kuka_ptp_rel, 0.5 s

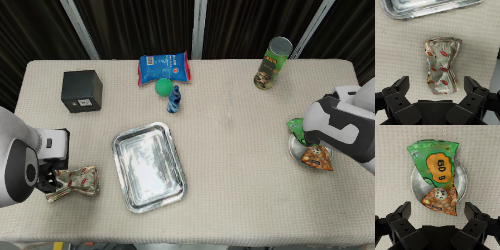R joints 6 12 -20 -136 7 147 -73, 491 -386 116, 0 -1 -100, 13 -99 1, 85. L joints 14 -10 2 -160 -1 149 52, 363 352 134, 0 -2 -100, -98 -18 1, 85. Camera 195 -2 891, 39 2 -92, 6 -100 1

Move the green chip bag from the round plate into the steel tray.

R: PTP_REL {A1 -1.30, A2 1.74, A3 0.98, A4 1.47, A5 0.55, A6 0.02, A7 -3.80}
L: PTP_REL {A1 0.08, A2 -2.73, A3 -0.07, A4 0.55, A5 0.08, A6 -3.26, A7 -0.06}
L: GRIP(84.9)
